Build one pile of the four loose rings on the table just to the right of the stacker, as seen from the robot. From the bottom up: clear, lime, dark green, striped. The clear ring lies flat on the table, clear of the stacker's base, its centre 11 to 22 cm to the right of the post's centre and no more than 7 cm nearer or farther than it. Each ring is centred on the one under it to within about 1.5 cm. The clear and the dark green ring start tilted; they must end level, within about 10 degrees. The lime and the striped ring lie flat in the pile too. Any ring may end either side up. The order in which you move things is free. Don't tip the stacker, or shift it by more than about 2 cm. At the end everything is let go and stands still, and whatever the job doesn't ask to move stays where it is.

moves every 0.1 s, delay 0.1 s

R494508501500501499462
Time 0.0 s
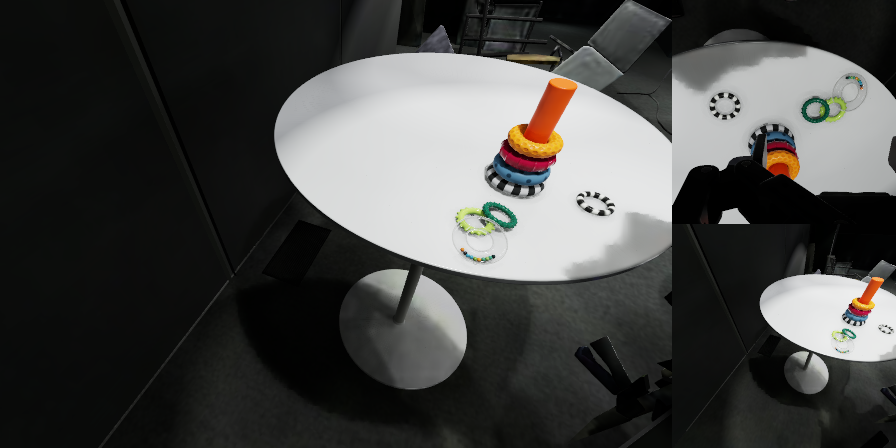C547 R604530321475596512407480470088e667443205

R489516502500502499462
R480527503500504498465
R473536504500506497475
R472535503500507497485
R470537503500508497495
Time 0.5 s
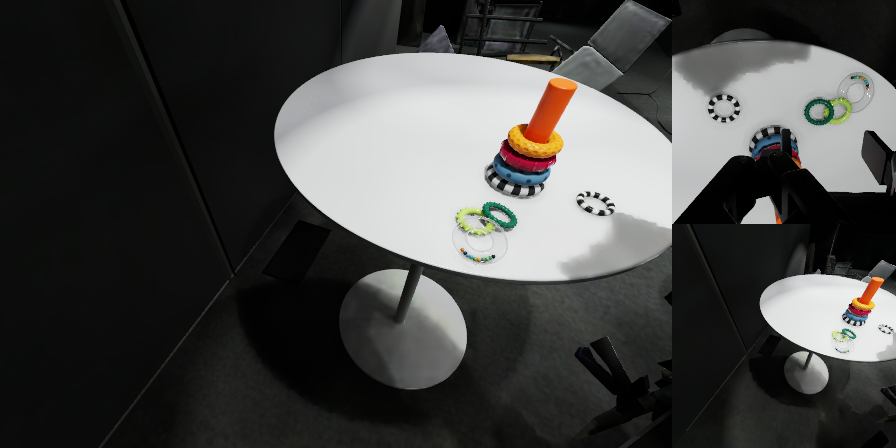C547 R599538322479597514405483473050e663439210

R469537504500509497500
R467539504500510497500
R475530503500507498500
R475531503500508498500
R474532505500509497500
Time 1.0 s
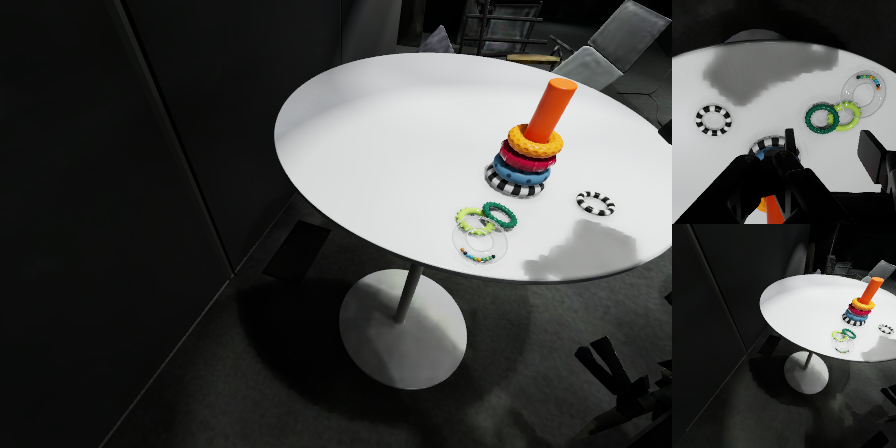C547 R591549323485598516403488481050e655435220

R471535507500510496500
R477528507500508496500
R477529510500508496500
R475531512500509496500
R472536512501510495500
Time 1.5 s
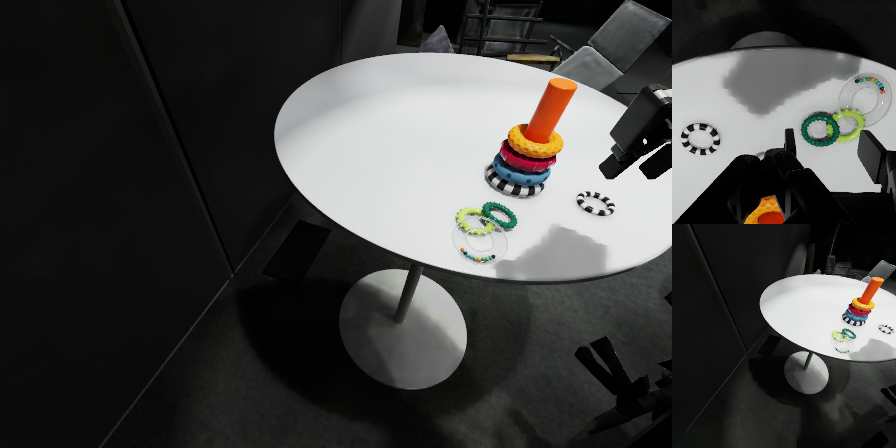C547 R583561323491598518401493491050e646432231

R476529510500508497500
R474531509500508497500
R473532510500508497500
R470535510500509497500
R474529508499507499500
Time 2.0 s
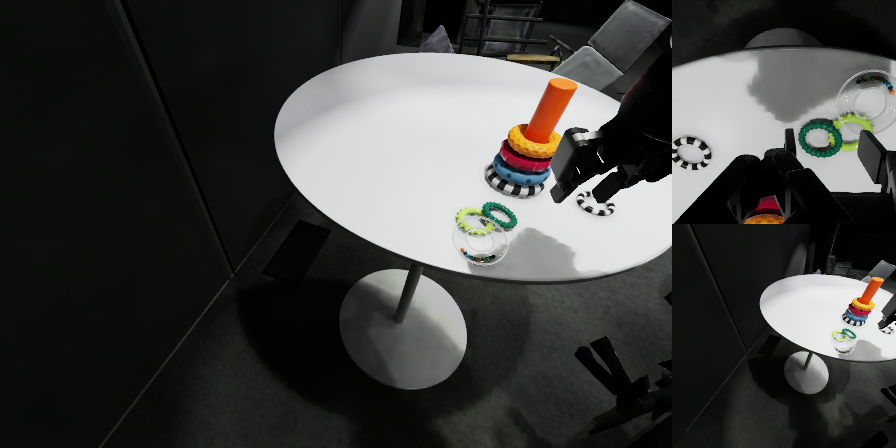C547 R575572325500598520400500500050e637432246

R474528508499506500500
R477525509499505500500
R479522508500505499500
R481520507499505499500
R486516506499504499500
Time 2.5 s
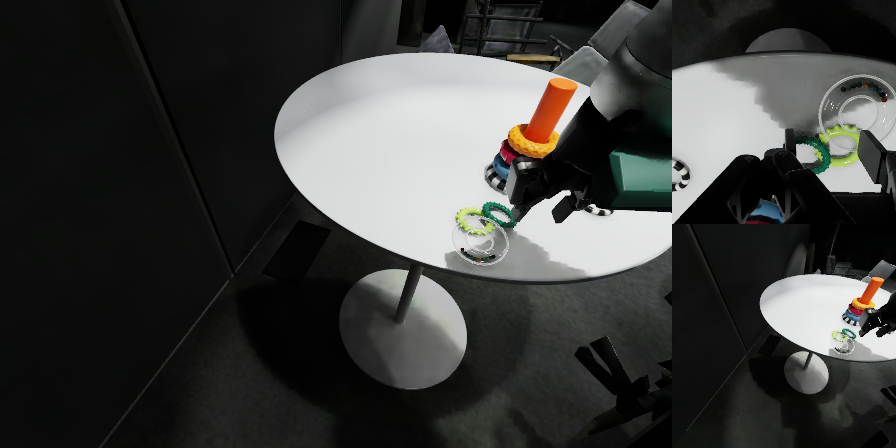C547 R567582326503598520400501507050e632436263

R490513506500503498500
R493511506500502498500
R495510505500502498500
R496509505
R497509505501502498500
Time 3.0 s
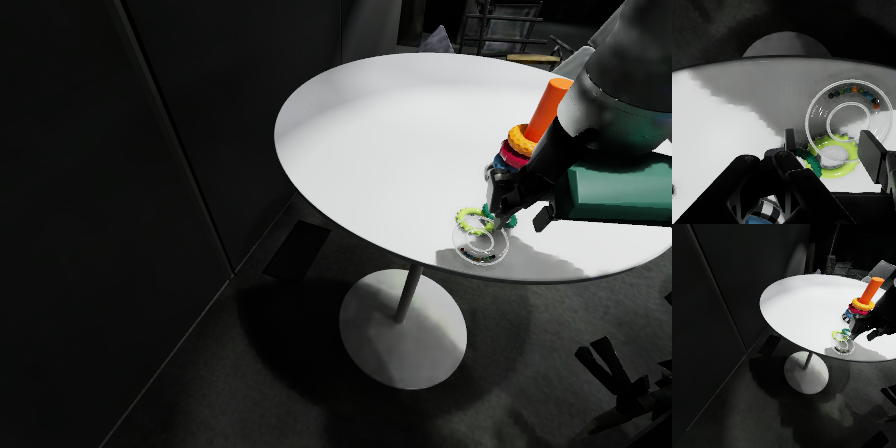C547 R564587327503598519400501508050e631439271

R497509505501502498500
R498507504
R498504504
R499501504
R500500504
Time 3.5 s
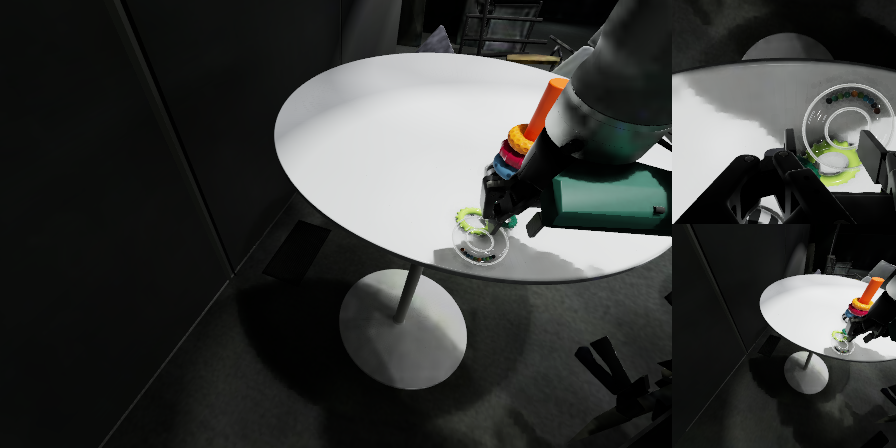C547 R563589327503598518400501509050e629440274

R501499504
R501499504
R501499504
R501499504
R501499503
R501499503
R500499503
R500500502
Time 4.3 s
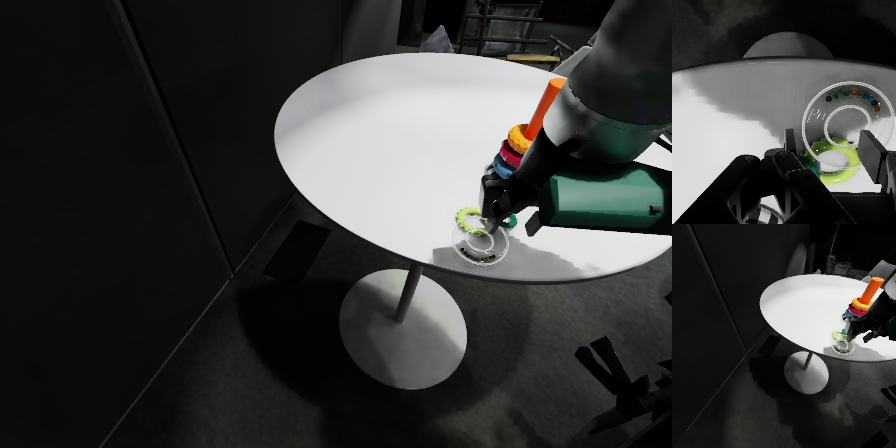C547 R563589327504598519400502510050e629440274

R501500502
R501500502
R501500502
R501500502
R501500502
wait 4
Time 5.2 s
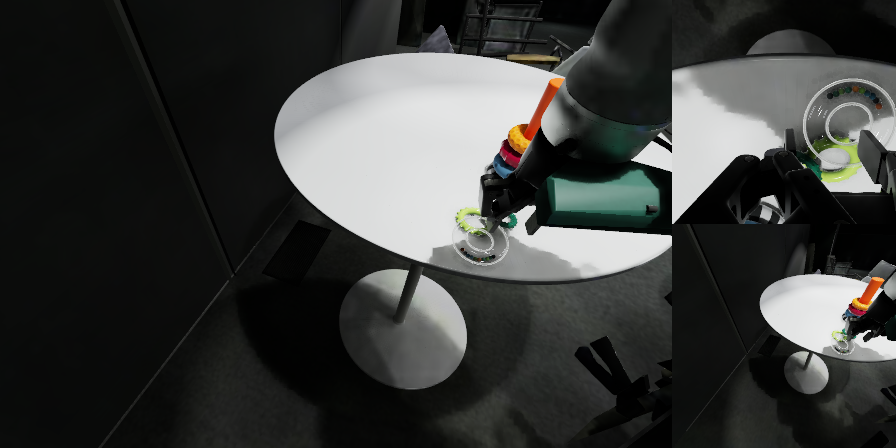C547 R564589328505598519401503510050e629441274

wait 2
R501509502
R502516504
R501521504
R499518503
R496516502498500503500
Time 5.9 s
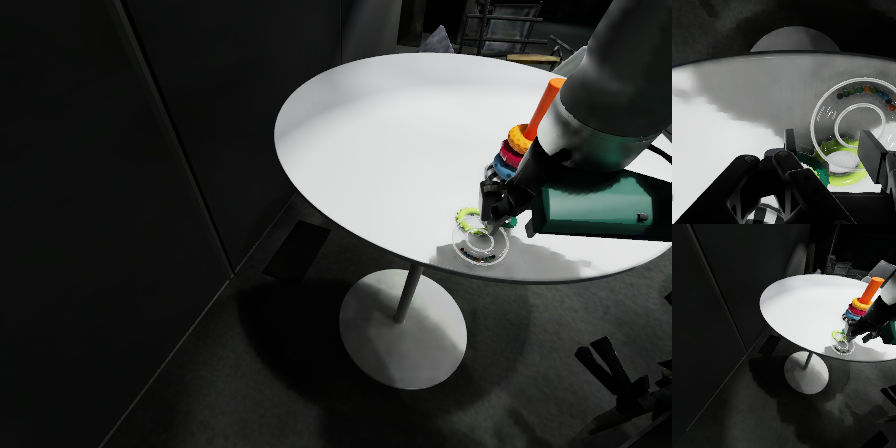C547 R566594329507598520401505511050e628442277

R495513502499500503500
R495512502499500503500
R495511501500499503500
R494511501500499503500
R494510500499500503500
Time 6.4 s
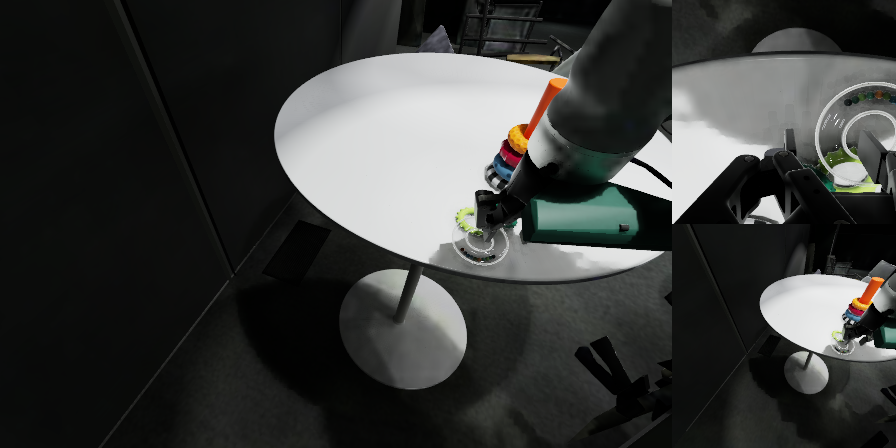C547 R566598330507598520401505510050e626445281

R495509500499500503500
R495506500499500503500
R495504499500499503500
R495502499500499503500
R495500498500500503500
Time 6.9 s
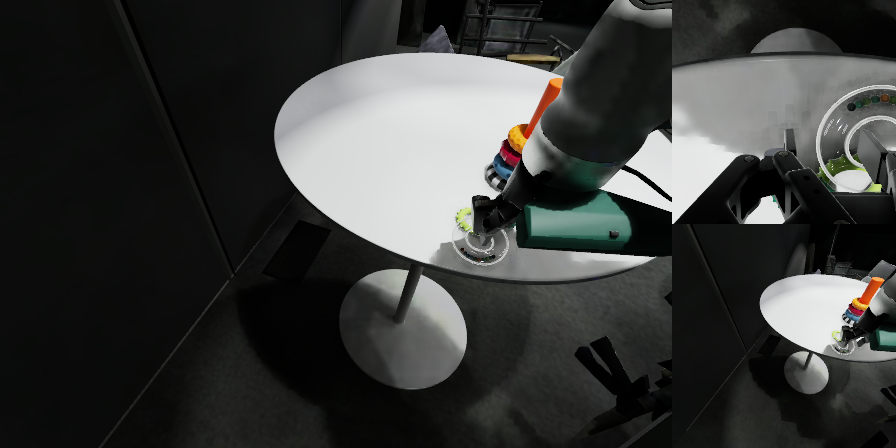C547 R566600331507598520401505510050e625447283

R495500498499500503500
R495499498499500503500
R495500498499500503500
R495500498499500503500
R496500497
R496500497
R496500497
R496500497
R496500497
R497500497
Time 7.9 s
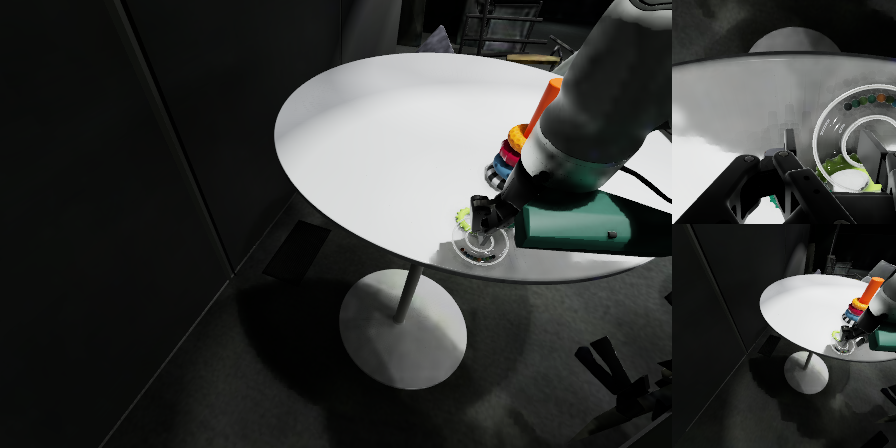C547 R565600331505598520401503510050e625447284

R499500498
R500500498
R501500498
R502500498
R502500498
R502500498
R502500498
R502499498
R502499498
R502499499
R501499499
R501499499
R501499499500500500460
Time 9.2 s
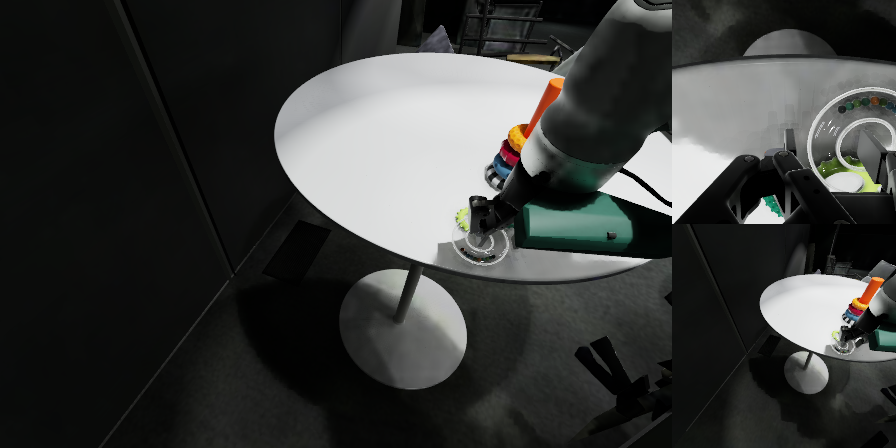C547 R564601331504598519401502510050e625447284

R501499499500500500460
R501499499500500500460
R501499499500500500463
R501499499500500500472
R501499499500500500476
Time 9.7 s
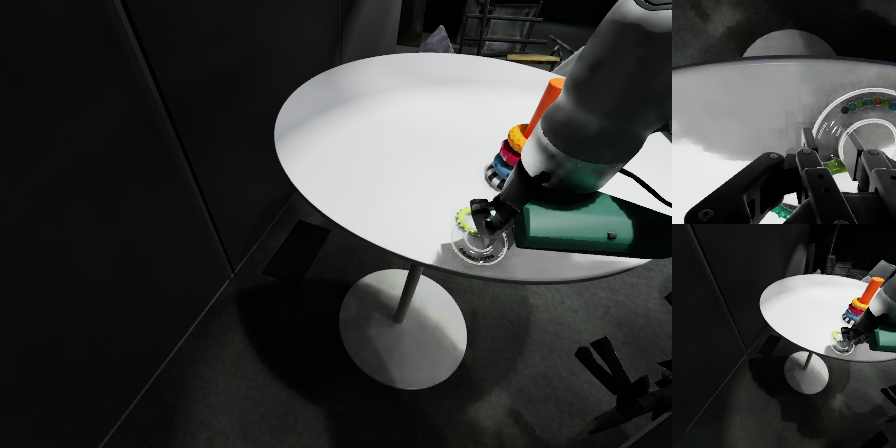C547 R564601330504598519401502510024e625447284

R501499499500500500476
R501499499500500500476
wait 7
R500498501
R500498501
R500498502
R500498502
R500498502
R500498502
R500498502
R500499502
hold
hold
hold
R500490501
R500480501
R509465499
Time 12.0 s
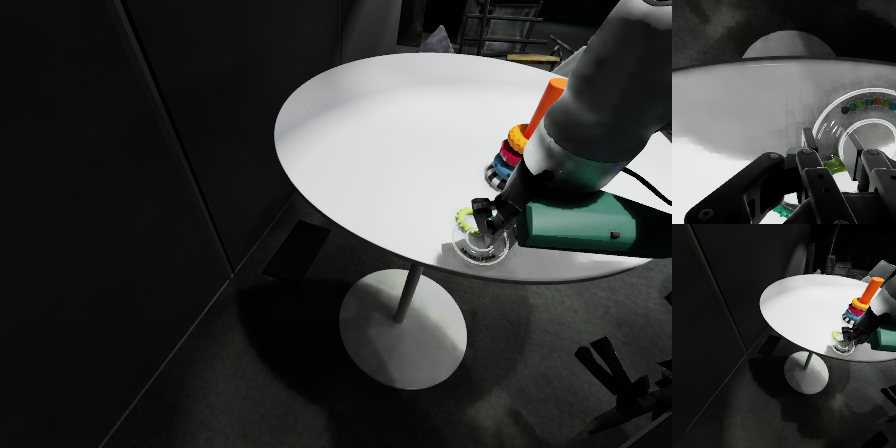C547 R564600330503598519401501511024e626446282

R519454497499501499490
R535458496
R546466495500502498490
R553475494500502498490
R541484493
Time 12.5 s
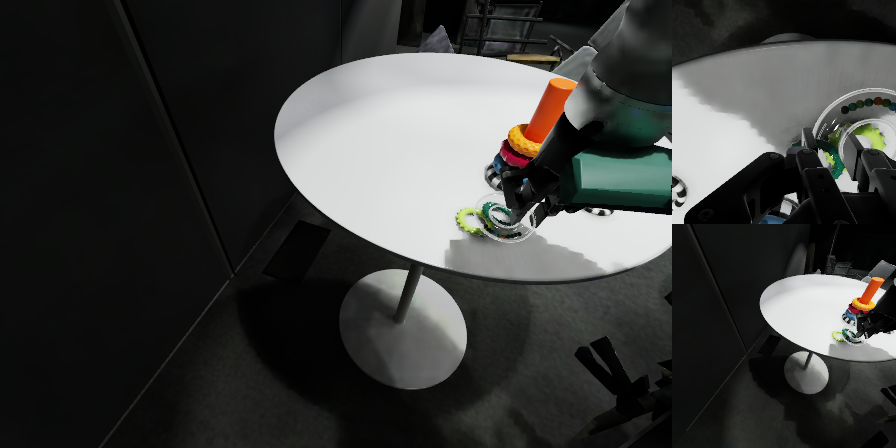C547 R572587330503599516401501513024e632439271

R538487496499501500490
R537489498499502501490
R541489500
R532491501
R534492504500501501490
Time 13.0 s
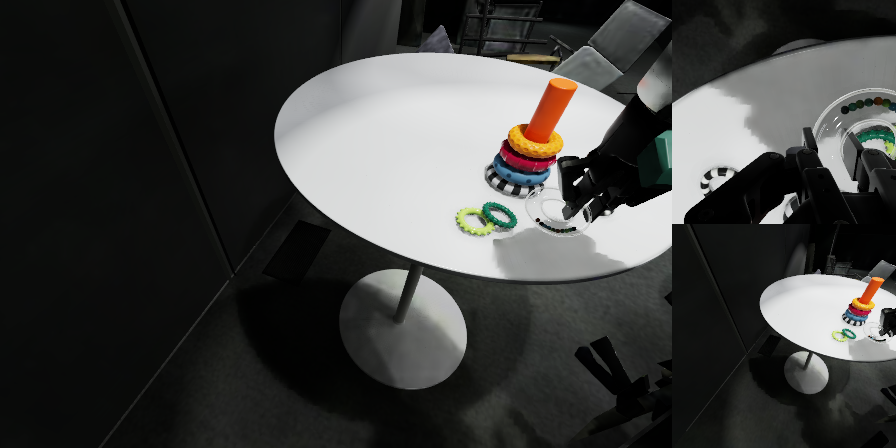C547 R588584329504599513401502516024e636434260

R536492506500502501490
R541492509499503502490
R531493509
R532494512
R533495514500502501490
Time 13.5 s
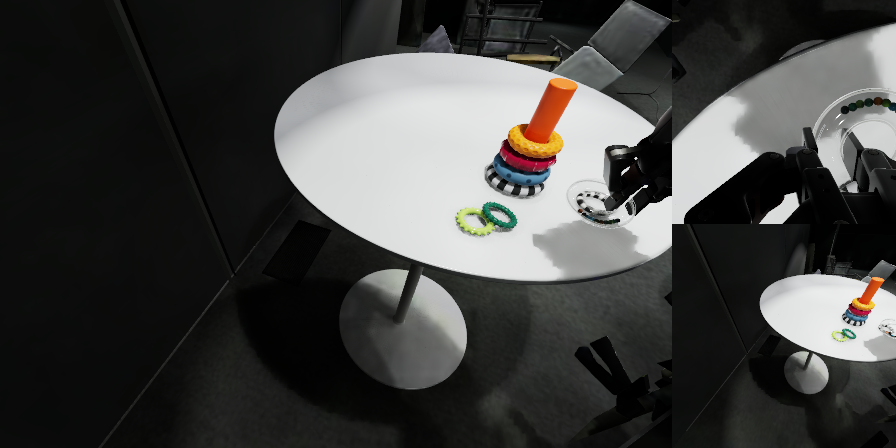C547 R603581331503599511402501520024e639433254

R539496516499502501490
R530497514
R530498517498502501490
R530499520498502501490
R534500525497503501490
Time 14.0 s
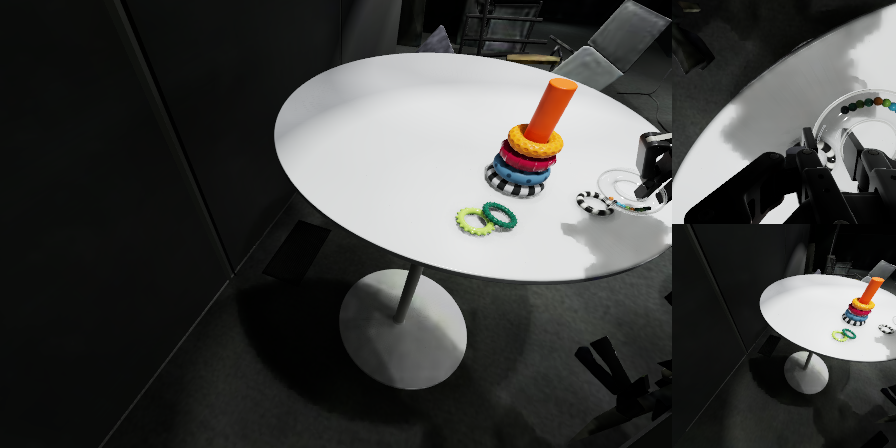C547 R616581336502599510403500523024e641432253

R526500522497502500490
R523502528497502500490
R521505533496502501490
R524508539495502501490
R519509533495502501490
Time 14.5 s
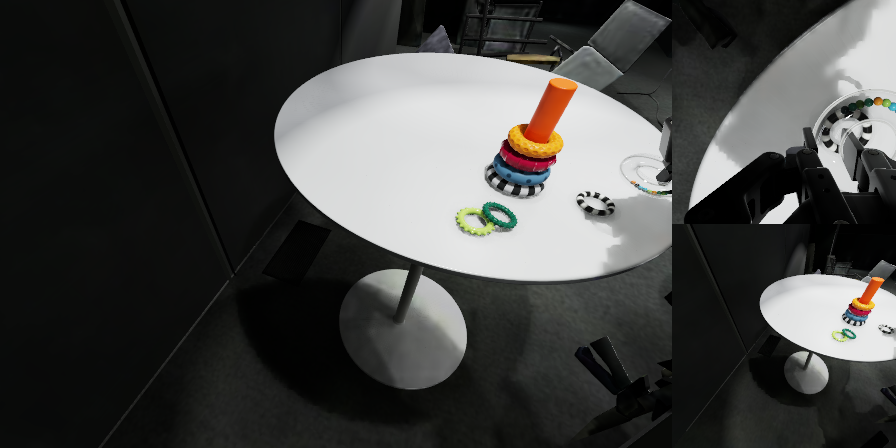C547 R627579343502600510404499527024e643433256

R517511537495502501490
R514513541495502501490
R514514547494502501490
R510513540495502501490
R508516543495502501490
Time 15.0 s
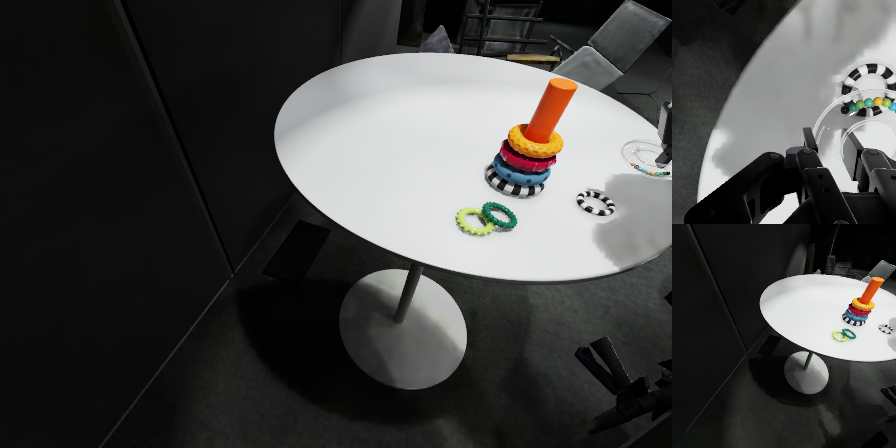C547 R635581356501600507405499530024e646435267

R505518545495502501490
R504520551495502501490
R503518542495502500490
R501522543495502500490
R498525544495502500490
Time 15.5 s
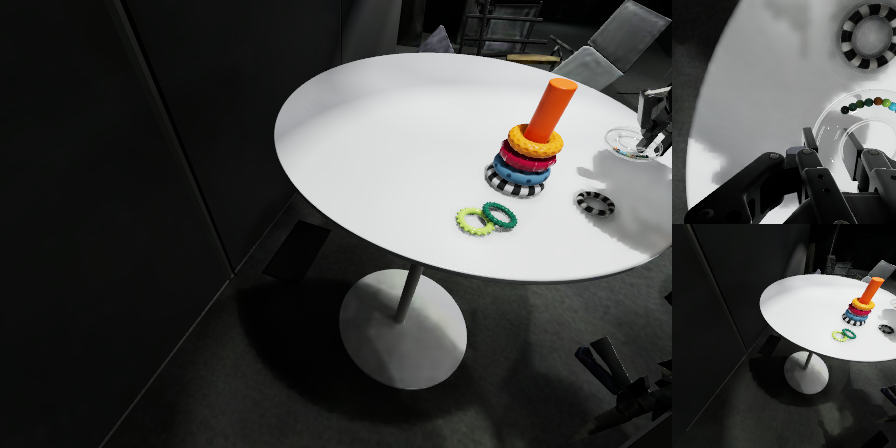C547 R637583369500600504406498533024e647440279

R496527547495502500490
R496525540496501500490
R496530533496501499490
R496532526496501499490
R496532522497501499490
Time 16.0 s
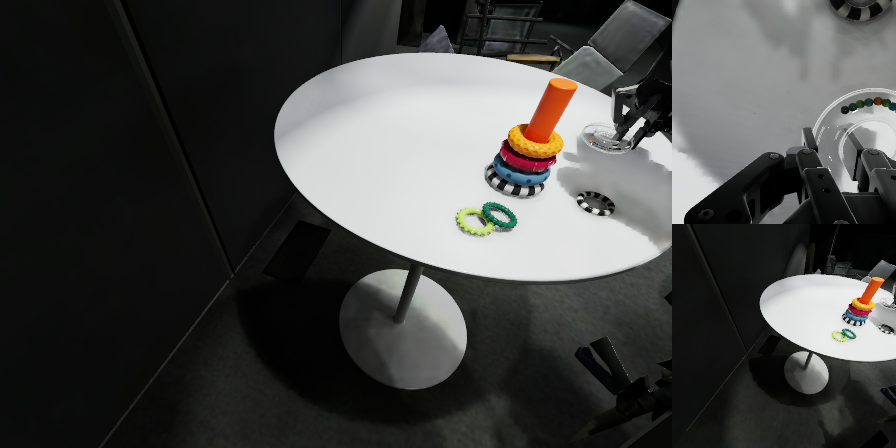C547 R635589381498600503406497534024e648447290

R496530519497501498490
R497525516497501498490
R498523513498501498490
R499521510498502498490
R501520508498502498490
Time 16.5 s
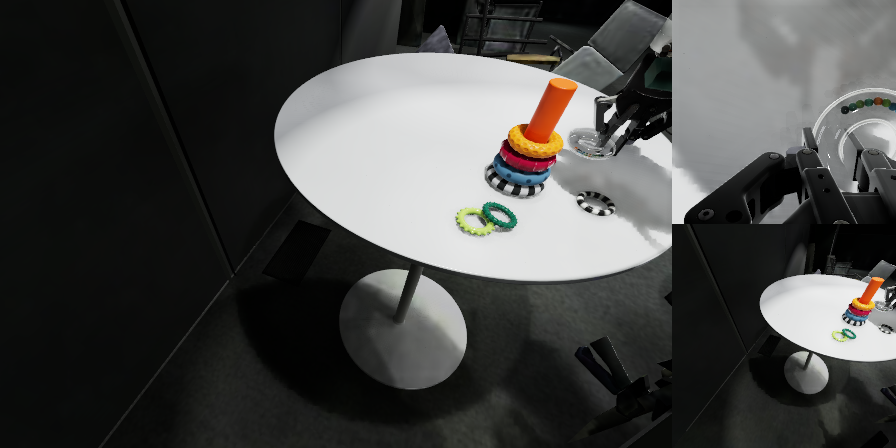C547 R634595384498600501406497534024e647451295

R501520508
R501521508
R500521508
R500519507
R500516508
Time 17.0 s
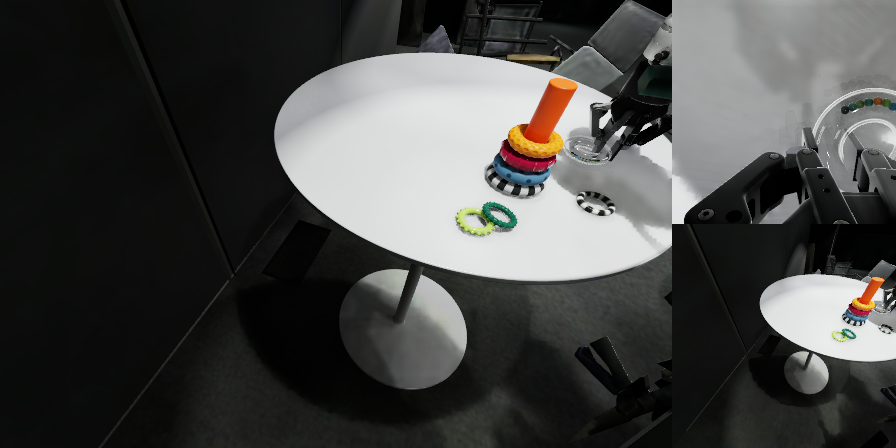C547 R634598384498600500406498535024e647453298

R500513508
R500512508
R500511507
R500512507
R500512506
R500512506
R500512506
R500512506
R500512506
R501511506
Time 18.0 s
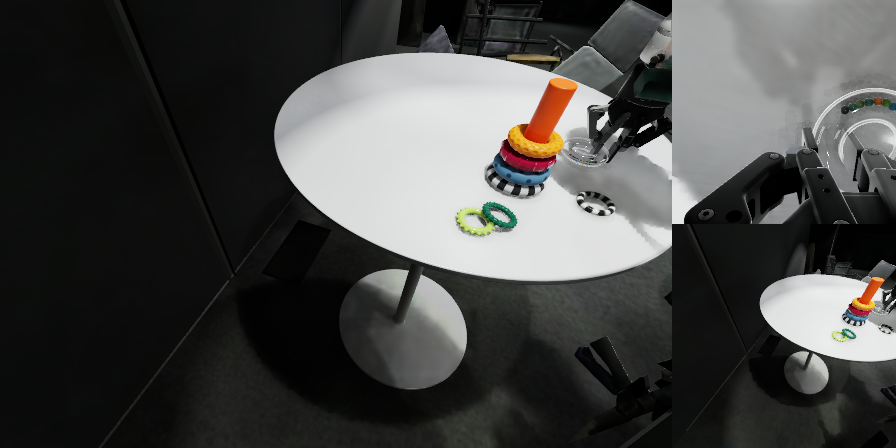C547 R634600385498600500406498535024e647455299

R501508505
R501504504
R501501503
R501499502
R501499501
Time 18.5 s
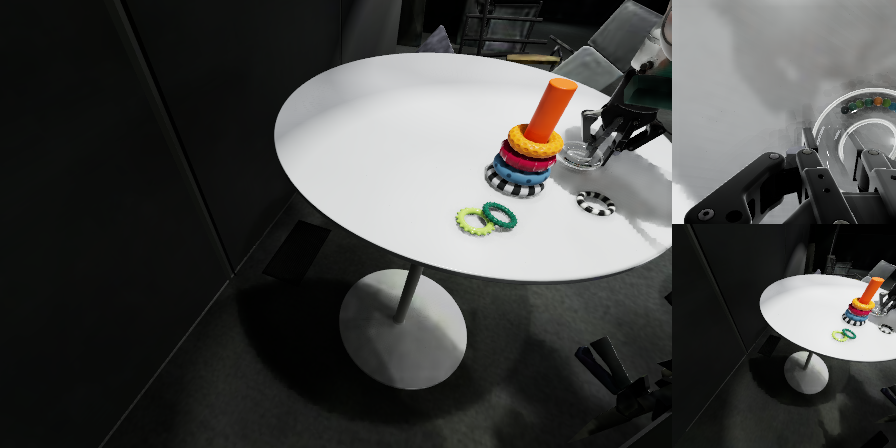C547 R634602386499600500407499536024e647456301

hold
hold
hold
hold
hold
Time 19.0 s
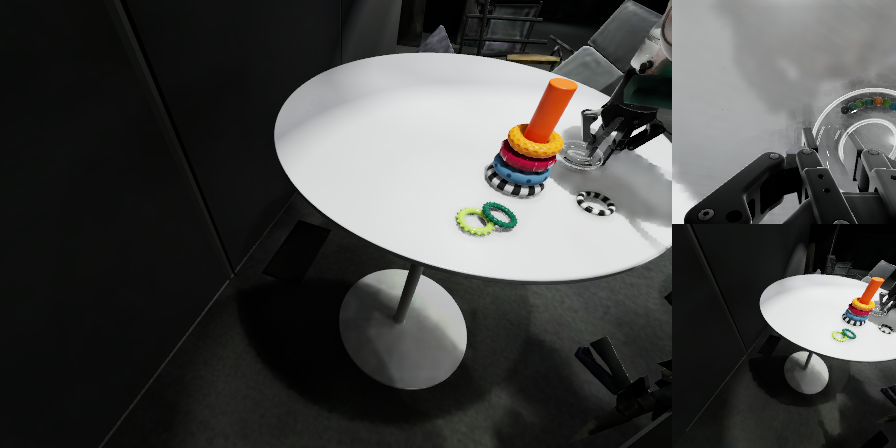C547 R634602386499600500407500536024e647456301

R500499499500500500526
R500498499500500500526
R500488499500500500526
R500478499500500500518
R498462493500501500508
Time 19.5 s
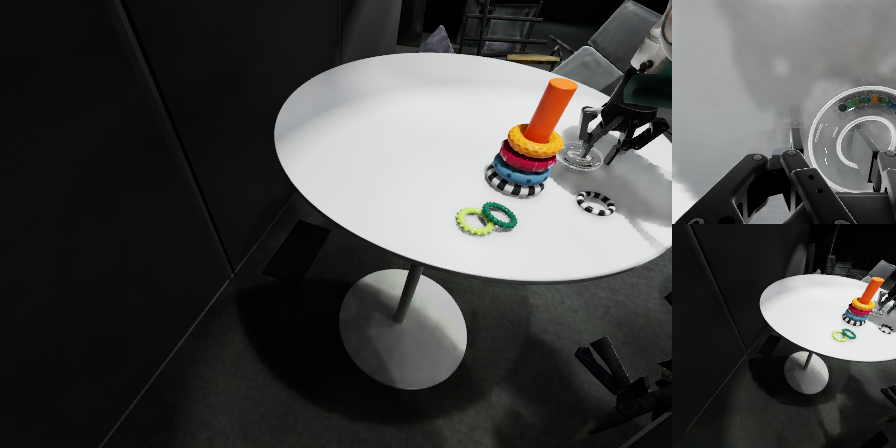C547 R634601387499600500407499536046e647456300

R496448485499503500500
R492448470499505500500
R489453456499508501500
R487461444498509501500
R490474451498507502500
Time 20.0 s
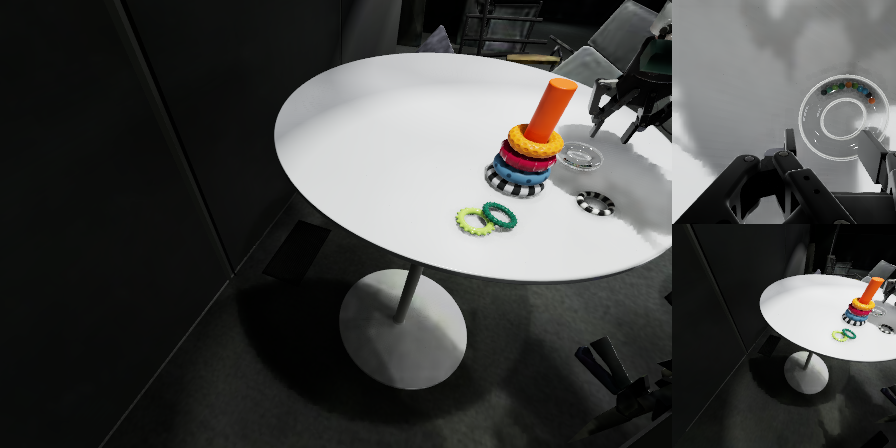C547 R632587384501600502409500541050e646448291

R490479449498508502500
R489481447498510502500
R487481442499511502500
R489484453499509502500
R487484452500509502500
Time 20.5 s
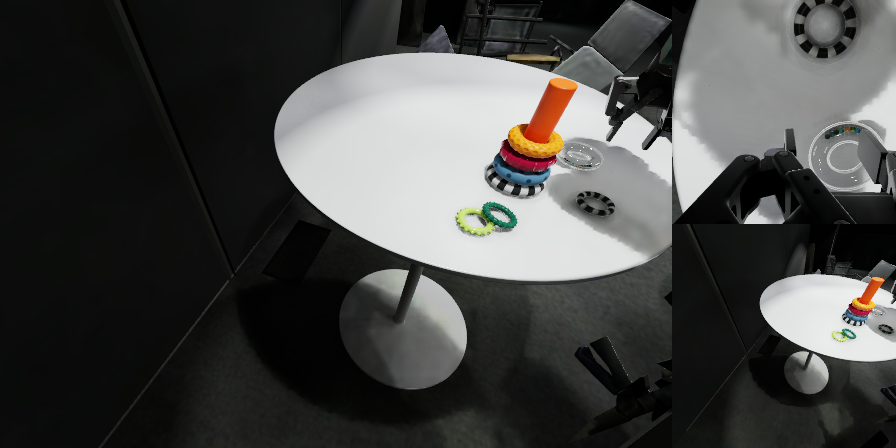C547 R629582371501600500413501549050e644441280

R486485450501511503500
R483486446501512503500
R486488455501509503500
R484488455501510502500
R482490454501512502500
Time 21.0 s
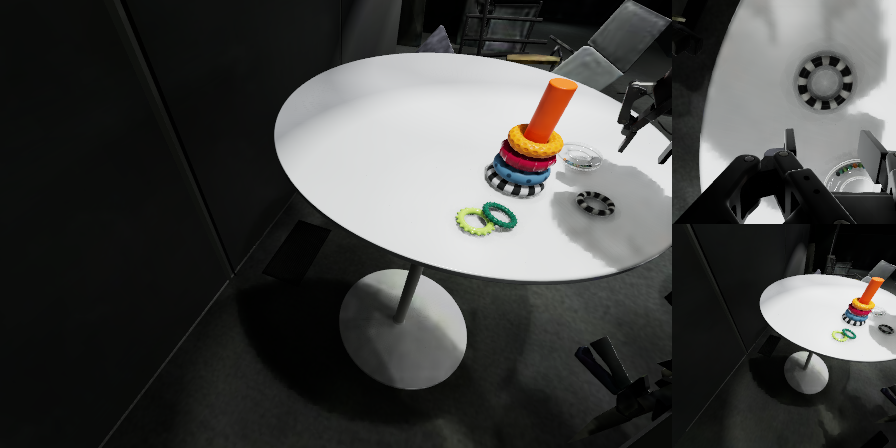C547 R623578356501600500420501560050e643436268

R478491450502514502500
R483492459502510502500
R479493460502510502500
R476495461502512502500
R471497459501514502500
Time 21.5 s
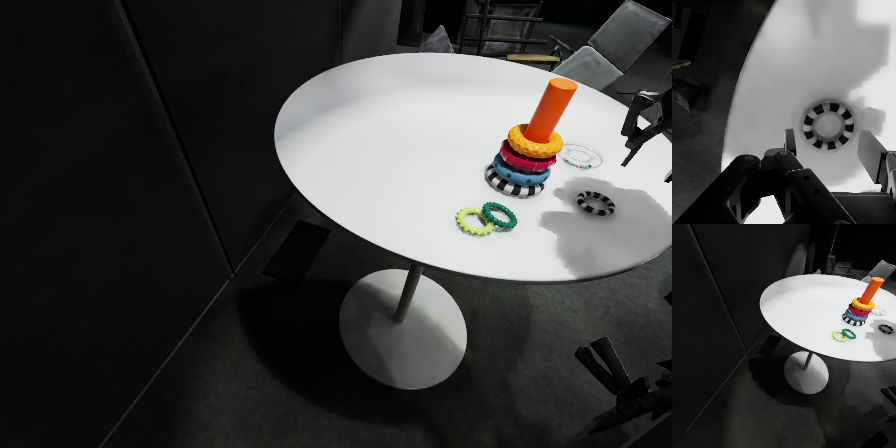C547 R615577344500600501429500570050e642434260

R477497466501510502500
R473500472501510502500
R469502477502512502500
R462505478501514502500
R471504482501510502500
